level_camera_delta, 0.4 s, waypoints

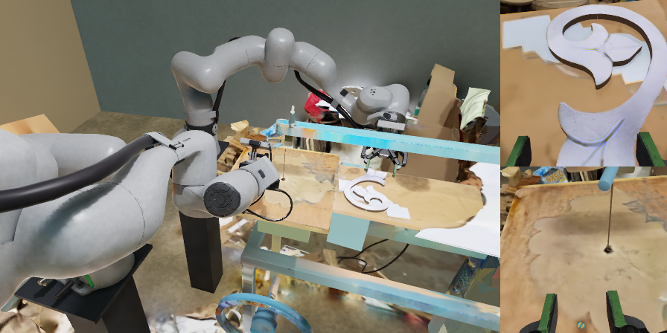R 32 548 765, 25 45 86, 96 1 -28, 38. L 440 624 894, -32 57 -75, -92 1 40, 78. Camera 652, 0 56 83, 100 0 0

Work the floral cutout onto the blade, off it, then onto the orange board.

R500500500500500500501 L513439543500501501501
